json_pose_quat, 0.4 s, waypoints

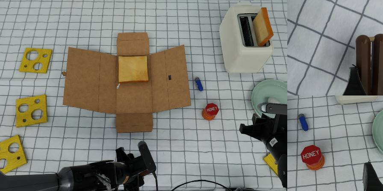R 216 -316 192, 71 -6 -70, -9 -100 0, 16. L 84 31 61, 15 -31 -94, -92 -40 -1, 44. Camera -2 7 857, 39 1 -92, 1 -100 0
{"right": {"position": [0.216, -0.316, 0.192], "rotation": [0.016, 0.922, -0.042, 0.385], "gripper": 0.016}, "left": {"position": [0.084, 0.031, 0.061], "rotation": [0.089, 0.823, -0.542, 0.147], "gripper": 0.044}}

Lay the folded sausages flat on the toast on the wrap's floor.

{"left": {"position": [0.082, 0.031, 0.070], "rotation": [0.094, 0.823, -0.541, 0.145], "gripper": 0.000}}
